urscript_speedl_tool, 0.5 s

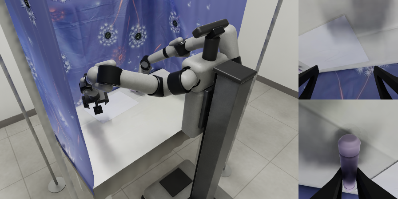R -80 867 1264, -26 96 8, -28 0 -96, 20. L -298 771 972, -6 93 36, -94 6 -32, 89. Camera 894, 0 60 80, 100 0 0

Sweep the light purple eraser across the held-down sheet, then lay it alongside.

speedl(in_tool([0.004, -0.002, 0.009, 0.01, 0.01, 0.00]), a=5) # right
rq_move(255) # right
speedl(in_tool([-0.003, 0.000, -0.001, 0.00, 0.01, 0.00]), a=5) # left
rq_move(1) # left
